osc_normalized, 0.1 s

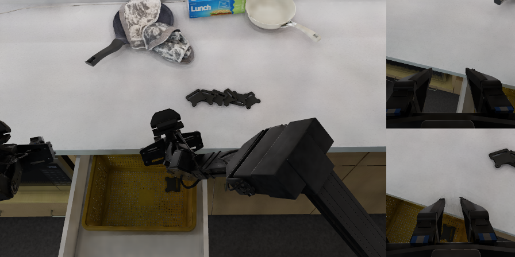R 427 96 36, 73 22 -65, 31 -95 3, 27. L 370 417 123, 78 19 -59, 23 -97 0, 58. Camera -15 15 845, 50 1 -87, -1 -100 -2

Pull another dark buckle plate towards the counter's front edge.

[0.057, -0.050, -0.002, -0.015, -0.011, 0.050, -0.16, 0.000, 0.000, 0.000, 0.000, 0.000, 0.000, -0.76]
